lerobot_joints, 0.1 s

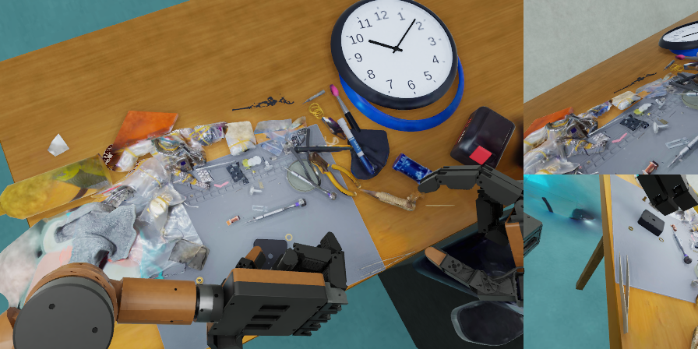R joints 122 -70 19 64 -80 -72 -7, 531 -176 152, 11 85 -52, -97 21 13, 83, tips -95 -66 155, -126 -152 153, -102 -172 151, -37 -91 43, -19 -109 35. L joints -144 -65 -38 68 53 44 145, 525 42 85, 80 -8 -60, 13 -94 30, 79, tips -95 68 154, -123 149 153, -100 170 151, -37 90 43, -18 109 35. Camera 444 150 760, 29 -12 -95, -10 -99 10
{"right_j1.pos": 122.3, "right_j2.pos": -70.1, "right_j3.pos": 19.3, "right_j4.pos": 63.8, "right_j5.pos": -80.4, "right_j6.pos": -72.4, "right_j7.pos": -6.5, "right_grip.pos": 55, "right_thumb_x.pos": -94.9, "right_thumb_y.pos": -66.1, "right_thumb_z.pos": 155.4, "right_index_x.pos": -126.0, "right_index_y.pos": -151.8, "right_index_z.pos": 152.8, "right_middle_x.pos": -102.1, "right_middle_y.pos": -172.2, "right_middle_z.pos": 151.3, "right_ring_x.pos": -37.4, "right_ring_y.pos": -90.6, "right_ring_z.pos": 42.7, "right_little_x.pos": -18.6, "right_little_y.pos": -109.0, "right_little_z.pos": 35.2, "left_j1.pos": -143.6, "left_j2.pos": -64.9, "left_j3.pos": -37.8, "left_j4.pos": 68.1, "left_j5.pos": 52.8, "left_j6.pos": 44.2, "left_j7.pos": 144.8, "left_grip.pos": 53, "left_thumb_x.pos": -94.8, "left_thumb_y.pos": 68.3, "left_thumb_z.pos": 153.8, "left_index_x.pos": -122.7, "left_index_y.pos": 149.2, "left_index_z.pos": 153.2, "left_middle_x.pos": -99.6, "left_middle_y.pos": 170.1, "left_middle_z.pos": 151.0, "left_ring_x.pos": -36.7, "left_ring_y.pos": 90.4, "left_ring_z.pos": 42.8, "left_little_x.pos": -18.4, "left_little_y.pos": 109.4, "left_little_z.pos": 35.3}

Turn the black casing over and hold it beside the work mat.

{"right_j1.pos": 122.3, "right_j2.pos": -70.1, "right_j3.pos": 19.3, "right_j4.pos": 63.8, "right_j5.pos": -80.4, "right_j6.pos": -72.4, "right_j7.pos": -6.5, "right_grip.pos": 55, "right_thumb_x.pos": -94.9, "right_thumb_y.pos": -66.4, "right_thumb_z.pos": 155.2, "right_index_x.pos": -126.3, "right_index_y.pos": -152.0, "right_index_z.pos": 152.8, "right_middle_x.pos": -102.2, "right_middle_y.pos": -172.3, "right_middle_z.pos": 151.3, "right_ring_x.pos": -37.7, "right_ring_y.pos": -90.8, "right_ring_z.pos": 42.3, "right_little_x.pos": -18.9, "right_little_y.pos": -109.2, "right_little_z.pos": 34.6, "left_j1.pos": -143.3, "left_j2.pos": -65.2, "left_j3.pos": -39.6, "left_j4.pos": 64.8, "left_j5.pos": 54.5, "left_j6.pos": 51.6, "left_j7.pos": 148.4, "left_grip.pos": 52, "left_thumb_x.pos": -94.9, "left_thumb_y.pos": 68.8, "left_thumb_z.pos": 153.4, "left_index_x.pos": -122.7, "left_index_y.pos": 149.1, "left_index_z.pos": 153.2, "left_middle_x.pos": -99.7, "left_middle_y.pos": 170.1, "left_middle_z.pos": 150.8, "left_ring_x.pos": -36.8, "left_ring_y.pos": 90.5, "left_ring_z.pos": 42.6, "left_little_x.pos": -18.7, "left_little_y.pos": 109.6, "left_little_z.pos": 34.6}
